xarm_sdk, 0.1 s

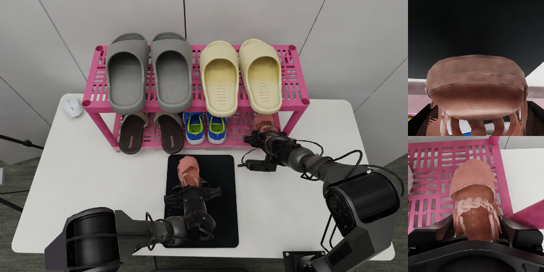R 406 -223 87, 60 -5 -80, -7 -100 1, 59. L 240 28 82, 70 11 -71, -16 99 0, 58. Camera 2 -3 866, 46 -1 -89, 0 -100 1
right.set_servo_cartesian([405.7, -223.4, 86.8, 179.6, -37.1, -3.9])
right.set_gripper_position(500)
left.set_servo_cartesian([240.0, 27.9, 81.7, -179.8, 44.8, -170.6])
left.set_gripper_position(492)

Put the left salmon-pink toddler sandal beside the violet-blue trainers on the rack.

right.set_servo_cartesian([403.0, -223.9, 82.2, 179.0, -36.6, -3.4])
right.set_gripper_position(617)
left.set_servo_cartesian([240.0, 27.9, 81.6, -179.9, 44.8, -170.6])
left.set_gripper_position(155)
